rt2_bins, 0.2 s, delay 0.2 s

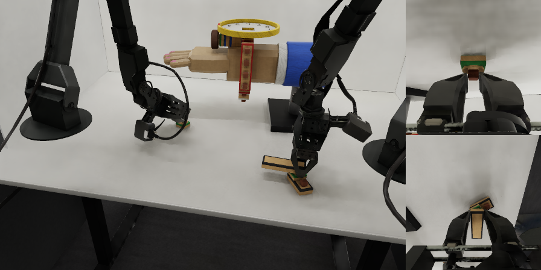R 160 -167 48, 2 0 -100, -100 9 -2, 31. L 350 158 36, 63 -33 -71, 46 89 -1, 12. Camera -451 -73 476, 84 17 -52, 20 -98 0

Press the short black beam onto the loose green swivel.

0 128 128 128 128 128 128 255 102 103 131 129 128 101 255
